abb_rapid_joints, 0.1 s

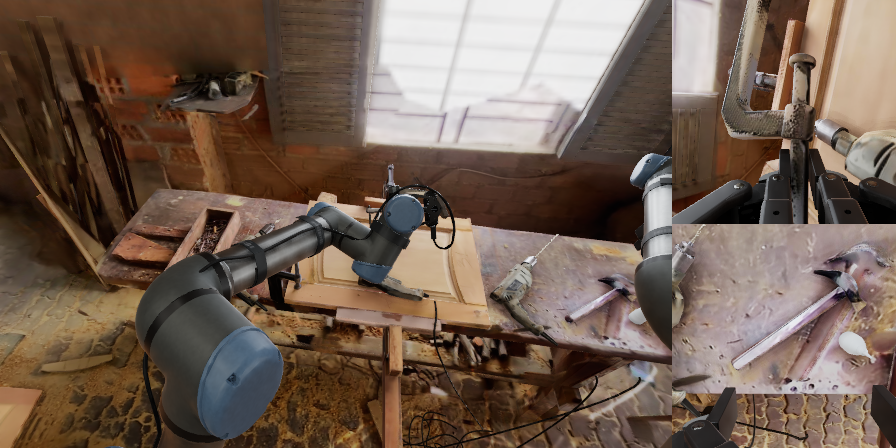R joints -121 -119 -62 -87 91 -26, 536 -863 291, 5 -1 -100, -10 -99 0, 88. L joints -130 -122 -77 -27 114 55, 629 -168 313, 75 -10 -66, -67 -12 -74, 14. Camera -111 2 995, 70 -1 -71, 2 -100 3
T_ROB_R: MoveAbsJ [-121.2,-118.7,-61.8,-87.0,91.4,-26.4], vmax, fine, tool0;
T_ROB_R: g_MoveTo 87.6;
T_ROB_L: MoveAbsJ [-129.7,-121.8,-76.6,-27.2,113.5,55.0], vmax, fine, tool0;
T_ROB_L: g_MoveTo 13.9;

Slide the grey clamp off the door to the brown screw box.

T_ROB_L: MoveAbsJ [-126.1,-122.3,-76.9,-28.8,118.6,40.0], vmax, fine, tool0;
T_ROB_L: g_MoveTo 0.1;
